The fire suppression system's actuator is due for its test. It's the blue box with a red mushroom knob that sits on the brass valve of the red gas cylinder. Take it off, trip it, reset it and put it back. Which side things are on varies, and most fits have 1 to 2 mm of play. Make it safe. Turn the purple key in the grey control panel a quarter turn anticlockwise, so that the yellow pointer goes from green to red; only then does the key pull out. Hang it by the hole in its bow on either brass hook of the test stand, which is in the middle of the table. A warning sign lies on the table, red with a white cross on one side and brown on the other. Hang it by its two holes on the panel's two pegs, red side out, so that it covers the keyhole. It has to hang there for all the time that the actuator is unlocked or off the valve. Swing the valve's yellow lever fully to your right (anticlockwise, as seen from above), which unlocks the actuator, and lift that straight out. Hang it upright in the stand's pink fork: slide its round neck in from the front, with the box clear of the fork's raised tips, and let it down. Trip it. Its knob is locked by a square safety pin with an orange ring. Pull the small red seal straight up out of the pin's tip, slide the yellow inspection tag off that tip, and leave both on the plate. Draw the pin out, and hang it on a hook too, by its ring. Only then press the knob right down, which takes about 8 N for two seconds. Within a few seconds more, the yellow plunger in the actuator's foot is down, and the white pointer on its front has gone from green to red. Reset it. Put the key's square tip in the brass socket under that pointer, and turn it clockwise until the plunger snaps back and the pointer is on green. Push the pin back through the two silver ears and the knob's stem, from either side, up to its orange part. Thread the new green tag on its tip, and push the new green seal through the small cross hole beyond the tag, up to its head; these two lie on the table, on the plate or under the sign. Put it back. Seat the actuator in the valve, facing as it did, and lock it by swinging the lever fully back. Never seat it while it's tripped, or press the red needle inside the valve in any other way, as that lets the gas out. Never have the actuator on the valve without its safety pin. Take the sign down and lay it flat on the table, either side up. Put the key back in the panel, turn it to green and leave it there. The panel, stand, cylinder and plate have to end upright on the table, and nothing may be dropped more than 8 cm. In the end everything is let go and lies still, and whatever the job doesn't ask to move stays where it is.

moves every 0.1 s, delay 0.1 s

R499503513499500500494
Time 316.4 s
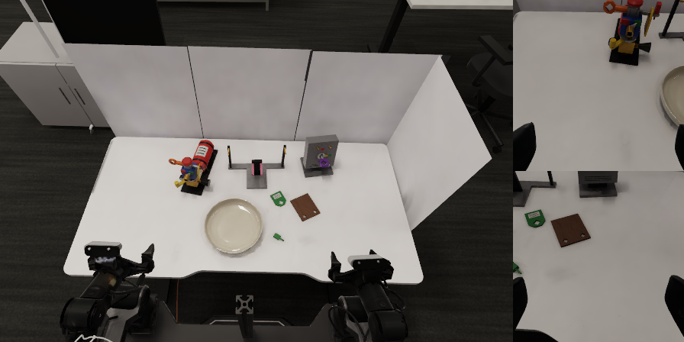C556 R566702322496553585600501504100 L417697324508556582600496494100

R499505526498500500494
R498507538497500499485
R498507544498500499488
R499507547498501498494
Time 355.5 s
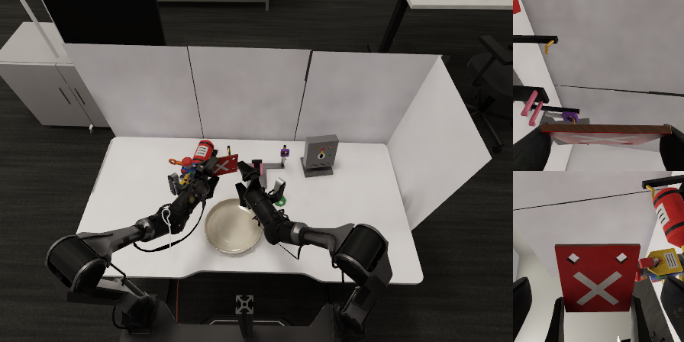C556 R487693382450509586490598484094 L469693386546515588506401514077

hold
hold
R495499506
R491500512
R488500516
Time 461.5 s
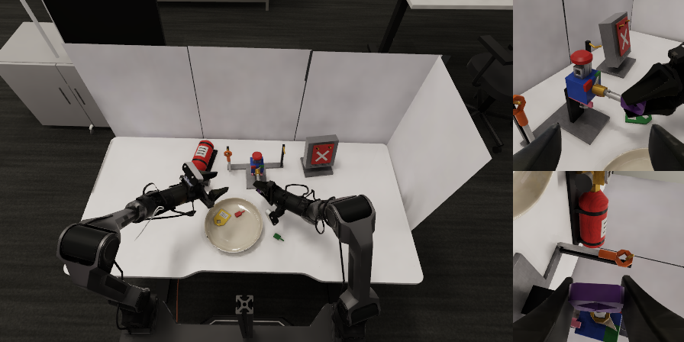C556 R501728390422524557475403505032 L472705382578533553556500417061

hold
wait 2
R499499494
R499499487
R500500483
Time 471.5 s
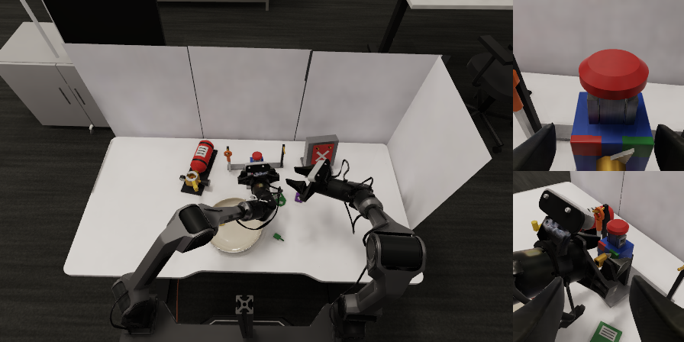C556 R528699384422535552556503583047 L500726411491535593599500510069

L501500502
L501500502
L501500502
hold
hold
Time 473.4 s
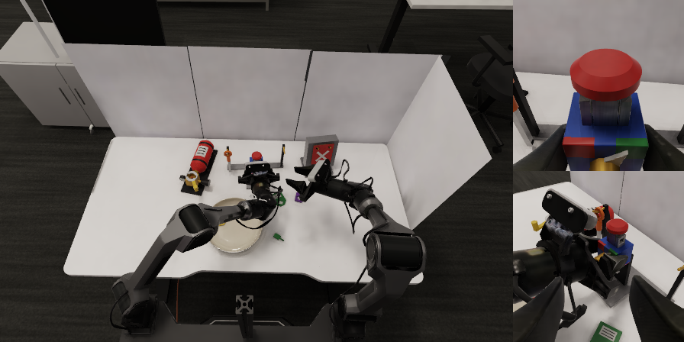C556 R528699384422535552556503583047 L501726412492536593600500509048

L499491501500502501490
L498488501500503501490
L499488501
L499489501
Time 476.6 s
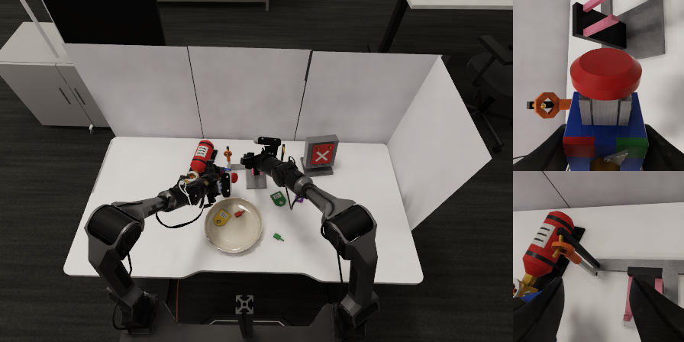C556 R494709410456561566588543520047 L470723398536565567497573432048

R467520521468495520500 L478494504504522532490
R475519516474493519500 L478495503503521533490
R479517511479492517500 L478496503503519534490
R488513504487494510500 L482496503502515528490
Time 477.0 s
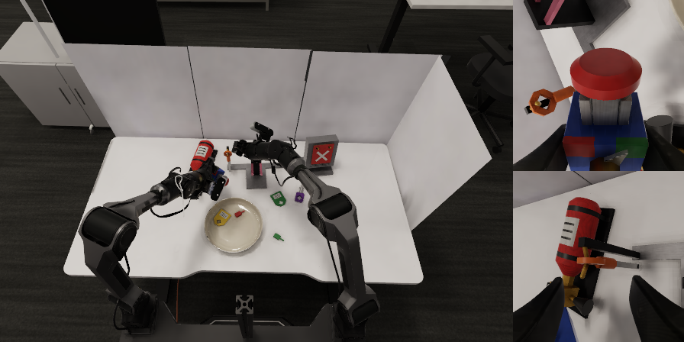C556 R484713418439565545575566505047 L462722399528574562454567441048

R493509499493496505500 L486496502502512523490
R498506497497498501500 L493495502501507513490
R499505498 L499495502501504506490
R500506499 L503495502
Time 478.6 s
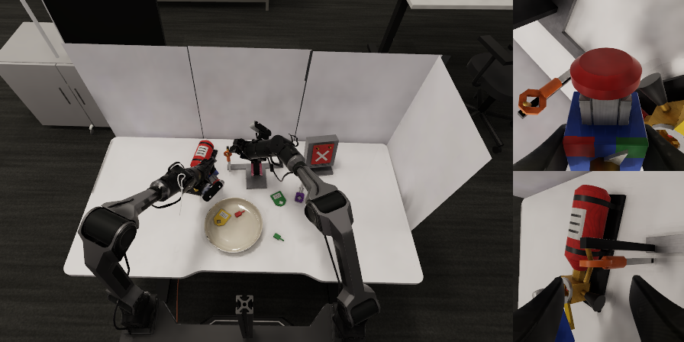C556 R482716420433563538569572502047 L458720400518578560431554451048

R483512505499501498495
R485510502
R488507501
R490506501
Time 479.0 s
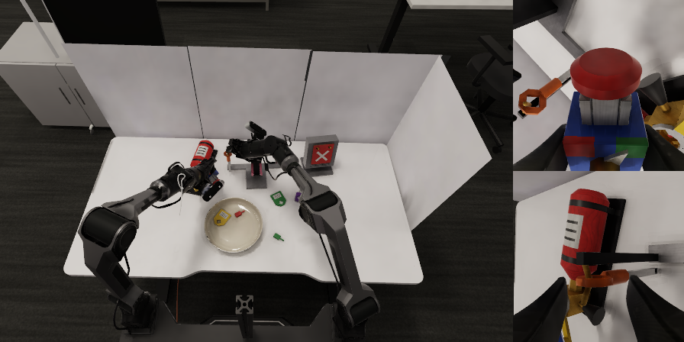C556 R478720423434565538570571501042 L458720400518578560431554451048

R491505501
R492504500
R491505500
R491505500
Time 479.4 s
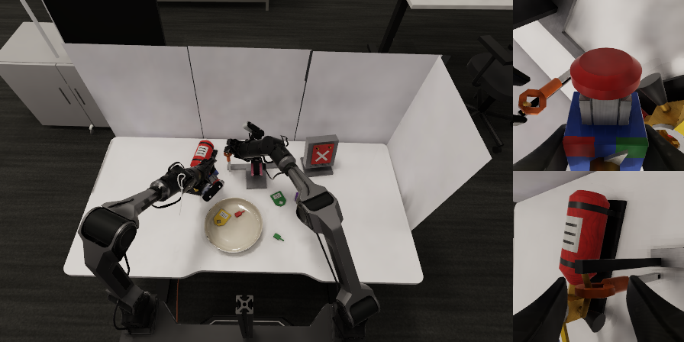C556 R476722424434565539570571501042 L458720400518578560431554451048

R491505499
R493504498
R495502498
R496500497
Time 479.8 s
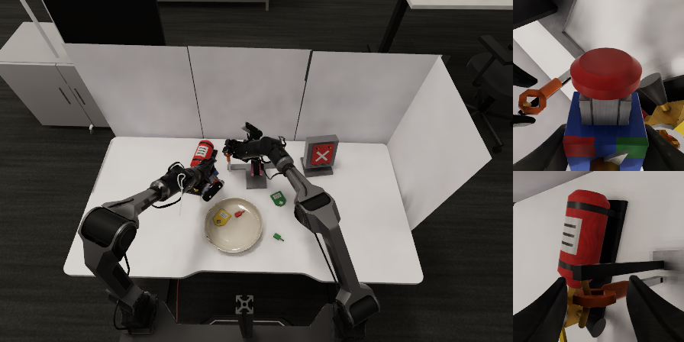C556 R475723425434565538571571501042 L458720400518578560431554451048

R496499497
R496499497
R496499497
R497499498
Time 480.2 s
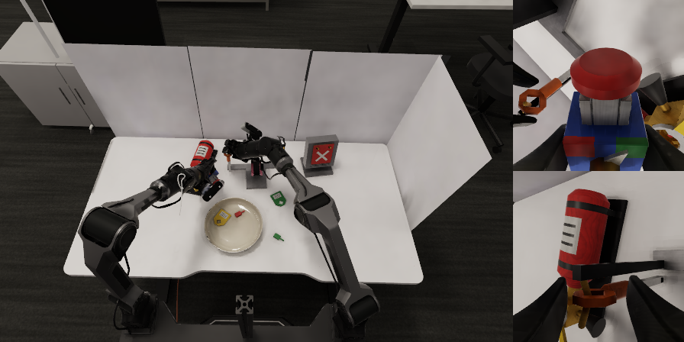C556 R474724424434565538571571501042 L458720400518578560431554451048

R498499499
hold
hold
hold
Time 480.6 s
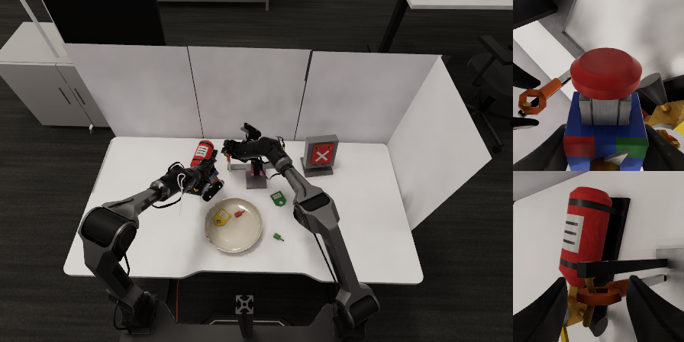C556 R474723424434565538571571501042 L458720400518578560431554451048

hold
R500500500500500500481
R500500500500500500481
R500500500500500500490
R500500500500500500494
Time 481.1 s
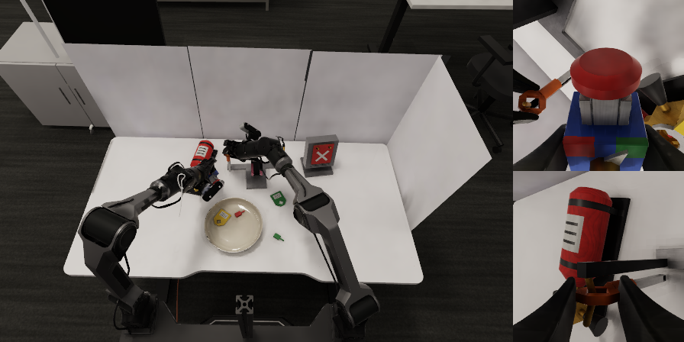C556 R474723424434565538571571501030 L458720400518578560431554451048

R500500500500500500494
R500500500500500500494
R500500500500500500504
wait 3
R501496496 L513503496499503500490
R503492492 L525507491498507500490
R504489485 L532509488498509500490
R503487480 L534511487498509500490
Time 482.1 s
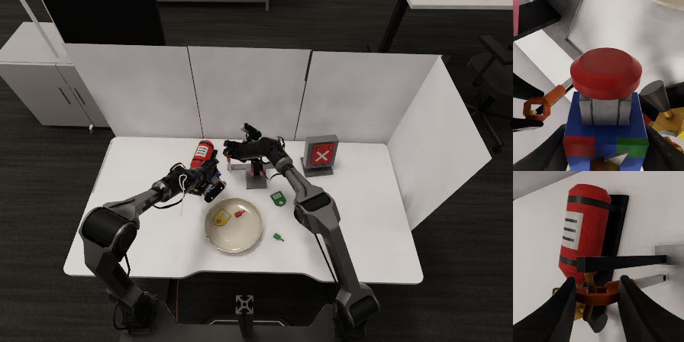C556 R474723422435566537571570500030 L462721398520578559430554453048

R513486480499502499500 L523509492498506500490
R522485481497505498500 L513506497499503499490
R532481487490514503500 L506504500
R539479493484522508500 L504503501
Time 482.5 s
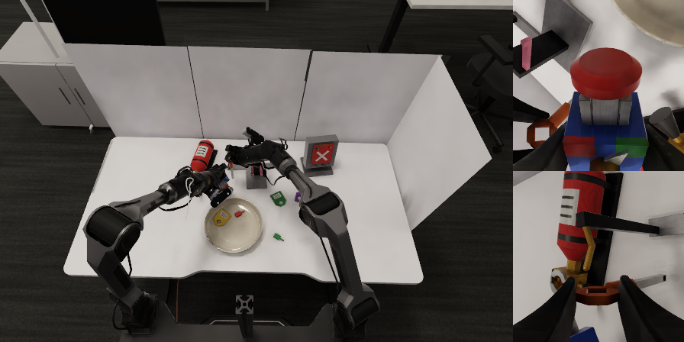C556 R478720414437569535573569496030 L468722395524579557427553457048

R538480499479528513500 L503504500
R535481502477530515500 L503504500
R530483500476531517500 L502503500
R528483497475531518500 L502502500
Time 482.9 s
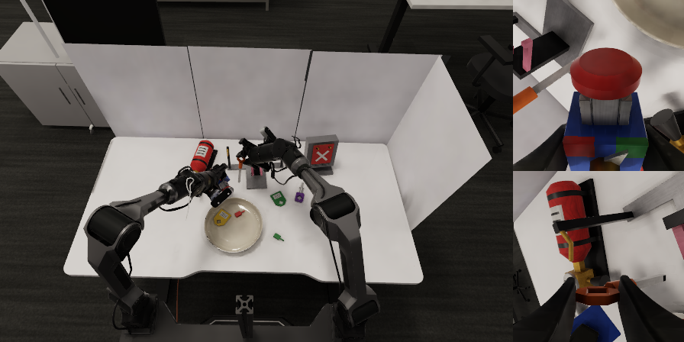C556 R488715412439570537559571462030 L468723396524579557427553457048

R528483494475530518500
R528483494475530519500
R528484493474530519500
R526484492474530519500
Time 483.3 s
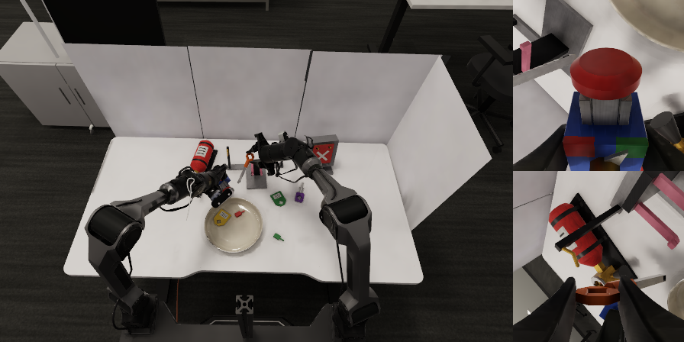C556 R496710410439569539527565428030 L468723395524579556427553457048

R521487489474528519500
R516488487474525519500
R506494486481517514500
R497500486487511509500
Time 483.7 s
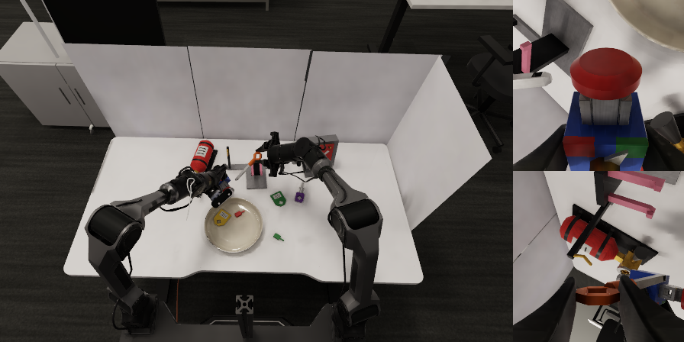C556 R502706407438567540492545411030 L468723395524579556427553457048

R494503489494505505500
R494502492497503503500
R496499496500502502500
R498496499
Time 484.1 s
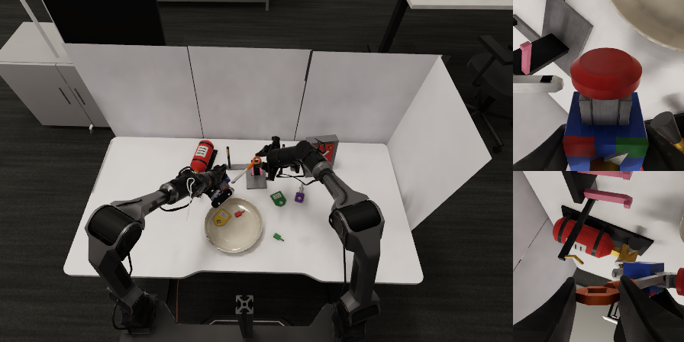C556 R501708404437568538485536408030 L468723395524579556427553457048

R500496501
R501496501
R501496500
R501496500
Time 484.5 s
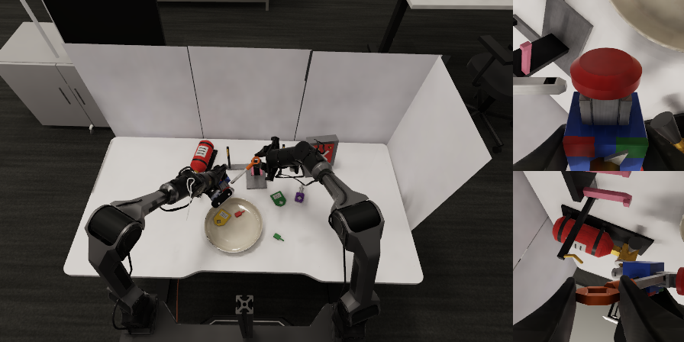C556 R501708404437568538484537408030 L468723395524579556427553457048

R501496500
R500498501
hold
hold
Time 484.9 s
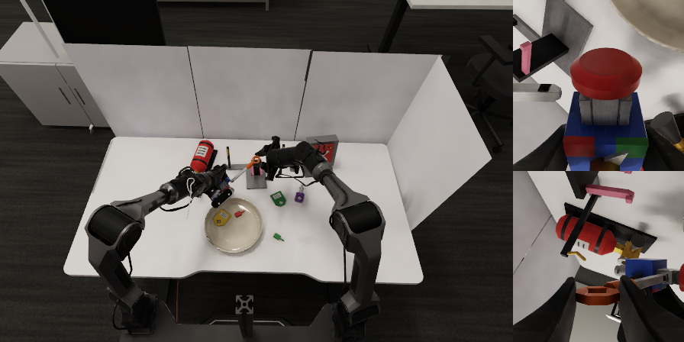C556 R501707404437567539482537409030 L468723395524579556427553457048

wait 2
R498500500
R496500500
R494500501
R493500501500499500500
R495501502
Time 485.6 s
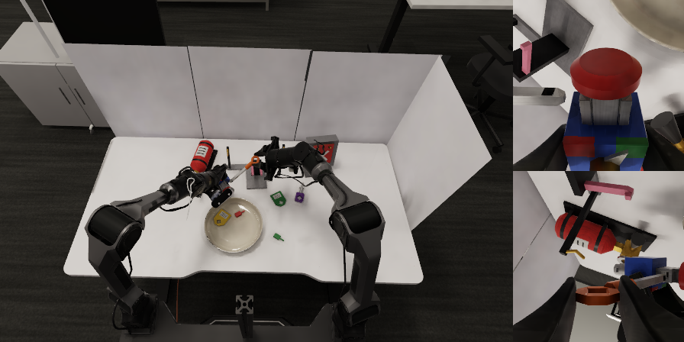C556 R500706404436566539482537409030 L469723395524579556427553457048

R497502503
R499503503
R499504502
R499504502
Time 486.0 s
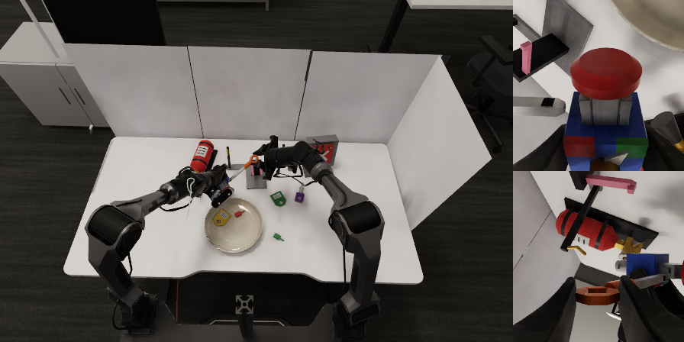C556 R499706404436566540482537409030 L469723395524579556427553457048

R499504502
R499503501
R500502500
hold
hold
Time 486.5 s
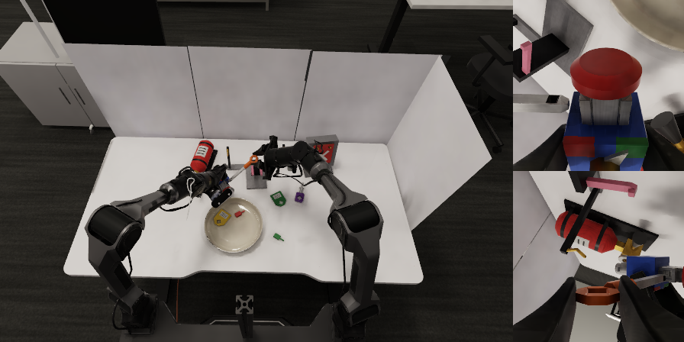C556 R499707404436566539483537409030 L469723395524579556427553457048

hold
R499501499
R498502499
R497502498
R497503498
R497503499
R498504499
R498504499
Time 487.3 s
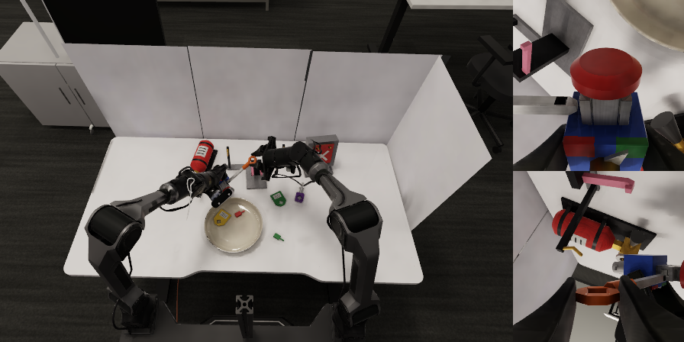C556 R497707404436566539484537409030 L469723395524579556427553457048

R498505499
R498506498499500499500
R498506498
R499506498
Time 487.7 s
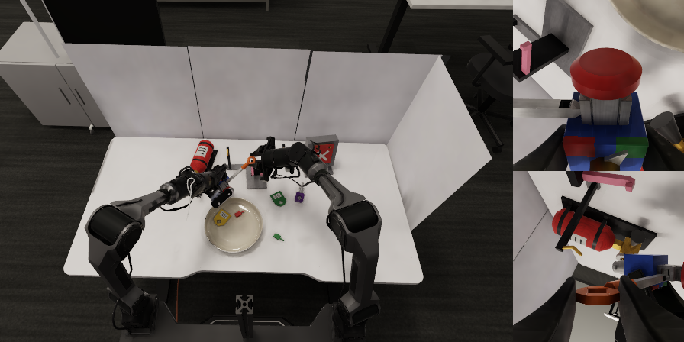C556 R497707404436566539484538409030 L468724395524579556427553457048

R499505498
R499505498
R499505498
R498504498
R499504498
R499504498
R499504498
R499504498
R499503498
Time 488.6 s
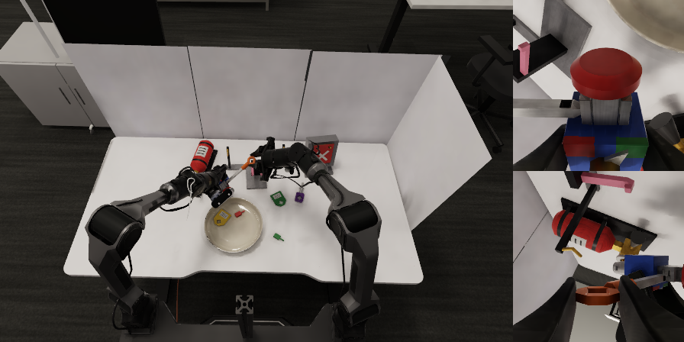C556 R497708404437567539483538409030 L468724395524579556427553457048

R499502498
R499502498
hold
R503496502
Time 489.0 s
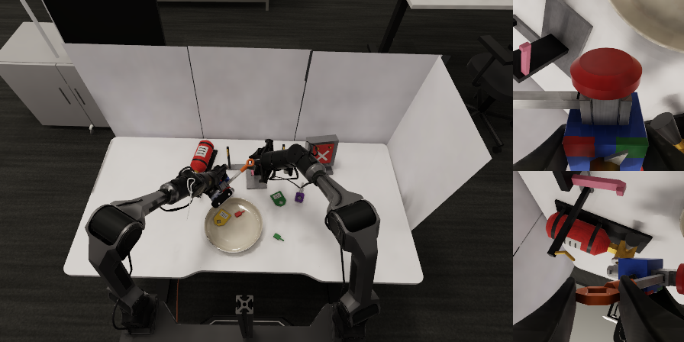C556 R496710403437568538484537408030 L469724395524579556427553457048

R503495502
R503496502
R502496502
R501496501
R501496501
R501496502
R501497502
R501497502
R501497501
R500497501
R500498500
R498500499
R496502497
R495503497
R493504496
R492506495
R492507495
R492507494
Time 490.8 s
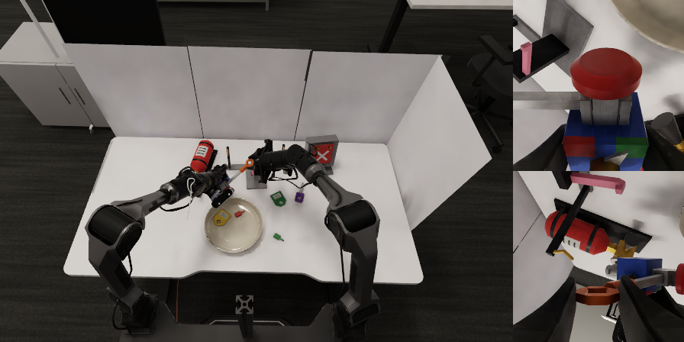C556 R495710402437568538485537408030 L469723395524579556427553457048

R491507494
R491507494
R491507494
R491508494
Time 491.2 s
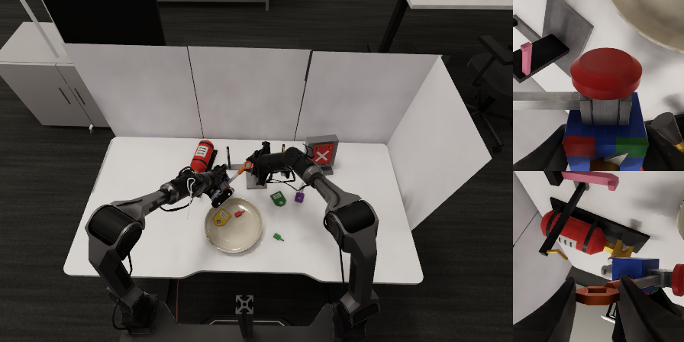C556 R493711401437568538485537408030 L469723395524579556427553457048

R492507495
R492508494
R491509494
R491508494
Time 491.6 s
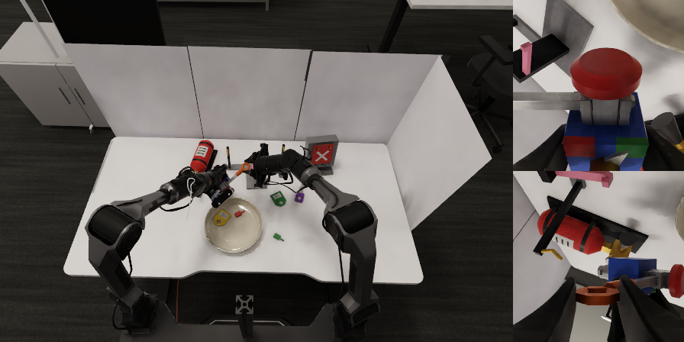C556 R492712400437567538485538409030 L469723395524579556427553457048

R491508494
R490509493
R490509493
R490510493
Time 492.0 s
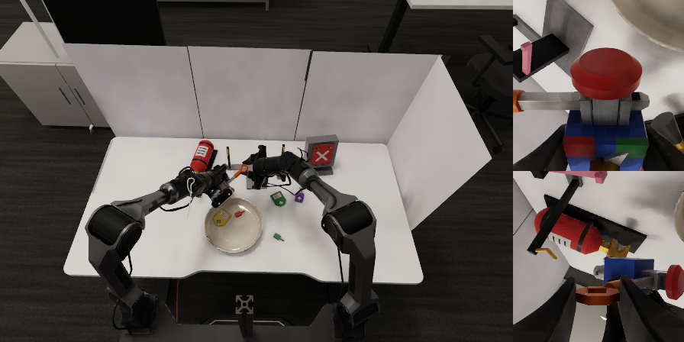C556 R490713399437567539485538409030 L469723395524579556427553457048

R489510493
R490510493
R489511492
R488512492
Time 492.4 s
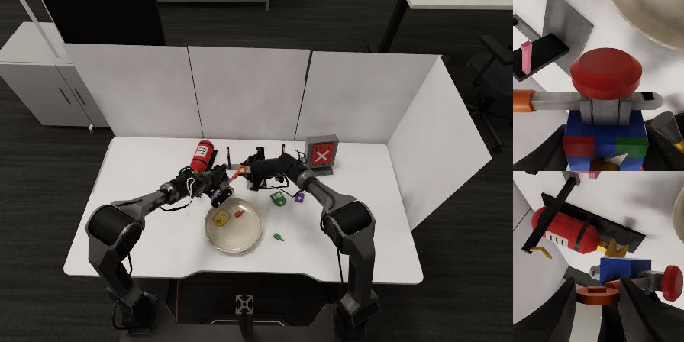C556 R489714398437567539485539409030 L469723396524579556427553457048

R488512492
R488512492
R488512491
R489512492
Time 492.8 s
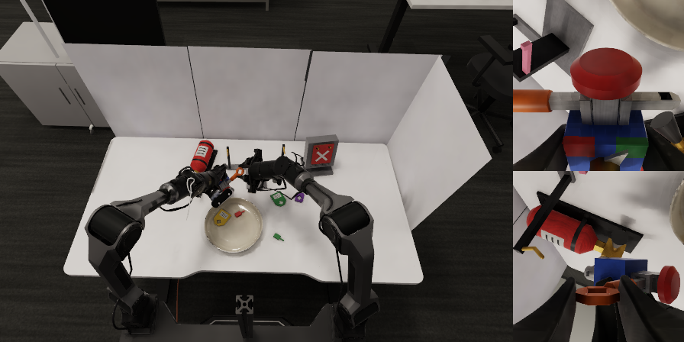C556 R487715397437567539485539409030 L468723396524579556427553457048

R491510493
R493509494
R494508495
R494508495
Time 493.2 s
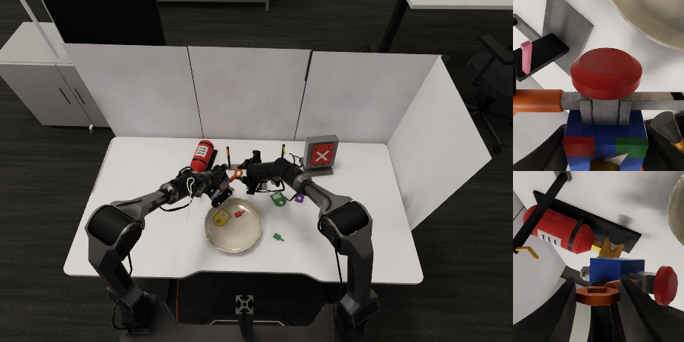C556 R486716397437567539485539409030 L468723396524579556427553457048

R494508495
R495507496
R497505497
R499503498
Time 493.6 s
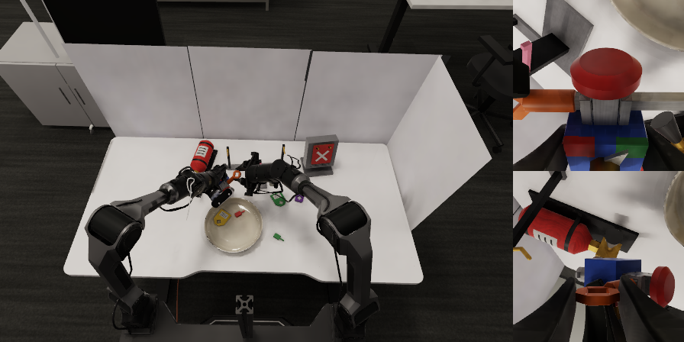C556 R484717396437567539484538409030 L468723396524579556427553457048

hold
hold
hold
R501501500500500500515 L500497500497494494490
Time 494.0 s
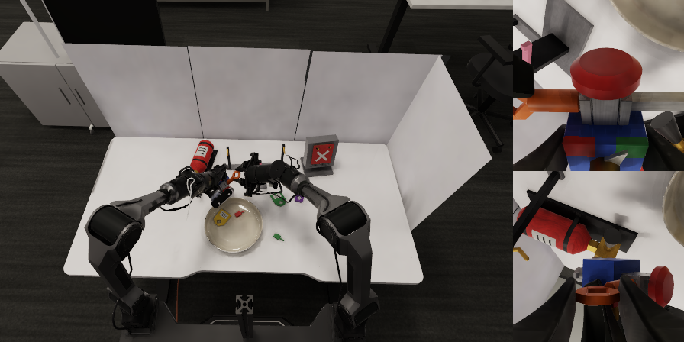C556 R484718396437567539484538409030 L469723395524579556427553457048

R501501500500500500515 L499493500495487488490
R501500501500500500510 L499490501492481483490
R501500502 L498487501491478480490
R509493498 L498483502492477478490
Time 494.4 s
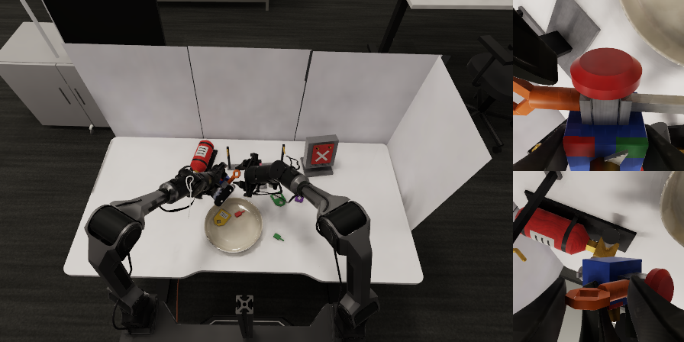C556 R484718395437567539484537409044 L469723394526580554439556445048

R517486494 L498479505493475476490
R524487490503495495500 L496476508493474475490
R529491487505490491500 L494475510492472474490
R529500492512481484505 L496479505491475476490
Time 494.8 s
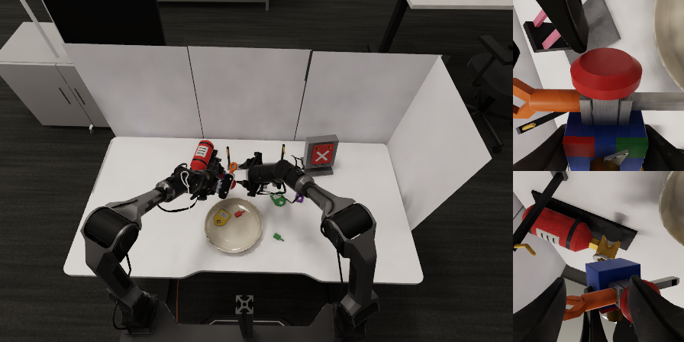C556 R488715394437568539485538409044 L469719395530580552469560426048

R529506498516475479505 L498484500490477477490
R528512501518471477506 L499485499489478477490
R526515502519469476500 L499485500489478477490
R524515503518468476505 L499484500488479477490
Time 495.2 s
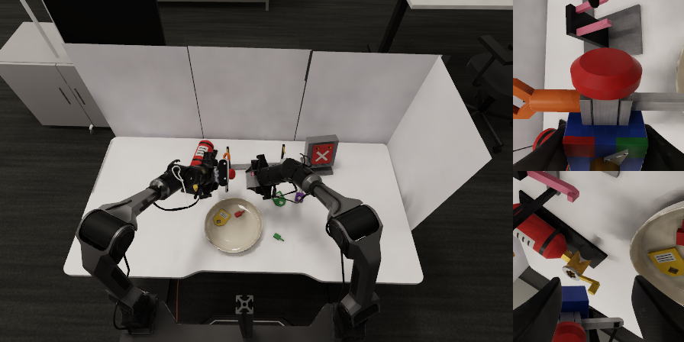C556 R496718391443576532520550416051 L469715395536578552504554416048

R523518504517467476500 L498484500488479477490
R524520504516466476506 L498484500488479477490
R525521504515466476500 L499484500488479476490
R526521504513466476505 L499484500488480476490
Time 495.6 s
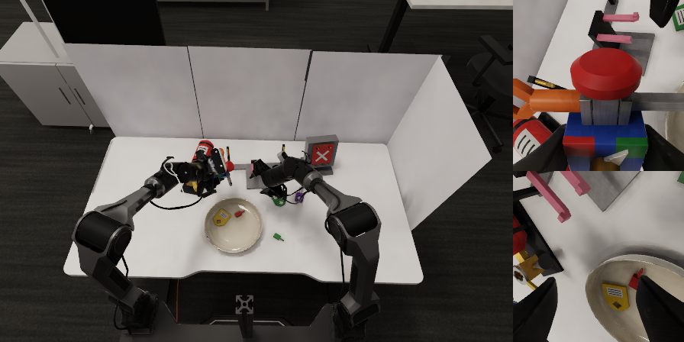C556 R502724390452584525560552440058 L469711395542576550536537414048

R526521504512465477500 L499483500487480476490
R526521505511464477500 L499483500487481476490
R527521505511464477500 L500484500486481476490
R527521506510464477500 L500485500487483478490
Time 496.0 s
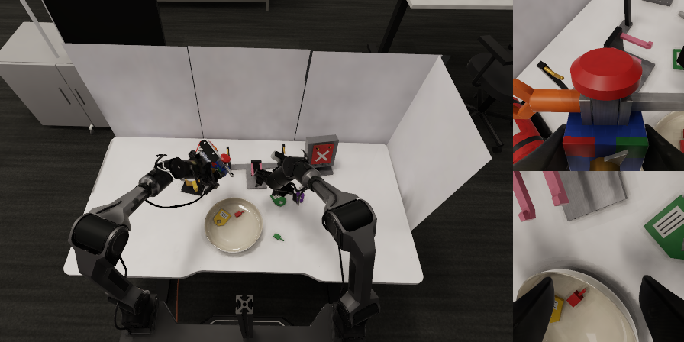C556 R509732390465592518589539475061 L469708395549572549561512422048

R527520506509464478500 L500485499488485480490
R526520506508463478500 L500489499493490487490
R525519506507463479500 L500491499497495493490
R522516506505468482500 L500494499499498497490
